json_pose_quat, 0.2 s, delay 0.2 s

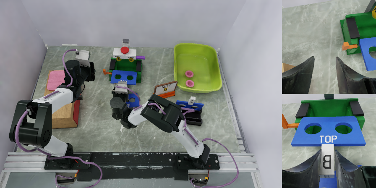R 377 65 81, 100 -7 -1, -7 -100 -2, 22. L 438 234 149, 92 -18 -35, -19 -98 0, 41. Camera -178 0 946, 51 -3 -86, -1 -100 4
{"right": {"position": [0.377, 0.065, 0.081], "rotation": [0.018, 0.711, -0.029, 0.702], "gripper": 0.022}, "left": {"position": [0.438, 0.234, 0.149], "rotation": [0.052, 0.818, -0.079, 0.568], "gripper": 0.041}}

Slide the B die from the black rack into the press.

{"right": {"position": [0.377, 0.063, 0.071], "rotation": [0.025, 0.715, -0.021, 0.698], "gripper": 0.000}, "left": {"gripper": 0.040}}
